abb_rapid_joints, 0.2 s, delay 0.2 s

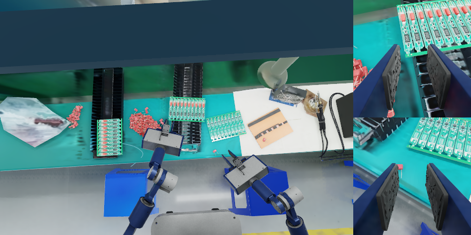R joints -78 79 70 -113 20 73 -4, 512 -137 63, 63 36 -69, 50 -86 1, 27. L joints -117 -111 120 -75 18 64 -19, 667 108 80, 69 -21 -69, -28 -96 1, 26. Camera 446 88 1162, 22 -1 -97, -6 -100 0
T_ROB_R: MoveAbsJ [-77.8,78.6,70.1,-112.9,19.7,73.1,-4.0], vmax, fine, tool0;
T_ROB_R: g_MoveTo 26.8;
T_ROB_L: MoveAbsJ [-116.5,-111.0,119.6,-74.9,17.8,63.7,-19.3], vmax, fine, tool0;
T_ROB_L: g_MoveTo 26.2;

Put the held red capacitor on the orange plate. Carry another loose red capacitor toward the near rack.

T_ROB_R: MoveAbsJ [-77.5,82.2,67.7,-110.5,15.6,71.5,-3.4], vmax, fine, tool0;
T_ROB_R: g_MoveTo 26.9;
T_ROB_L: MoveAbsJ [-120.4,-110.6,114.9,-66.4,24.0,60.3,-28.3], vmax, fine, tool0;
T_ROB_L: g_MoveTo 25.9;
